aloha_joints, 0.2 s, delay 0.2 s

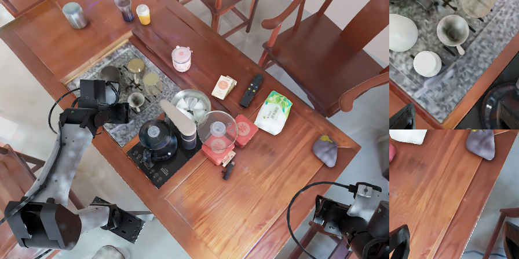R joints 8 75 83 -63 0 0, 321 -261 276, 57 9 -82, 15 -99 -1, 82. L joints 22 83 67 -44 0 1, 334 446 166, 46 18 -87, 36 -93 0, 69. Camera 150 60 896, 30 14 -94, 43 -90 0
[0.389, 1.449, 1.161, -0.760, 0.008, 0.016, 0.71, 0.146, 1.307, 1.449, -1.102, -0.005, 0.004, 0.83]

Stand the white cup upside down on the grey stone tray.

[0.385, 1.444, 1.169, -0.769, 0.006, 0.008, 0.72, 0.146, 1.307, 1.449, -1.102, -0.005, 0.004, 0.84]
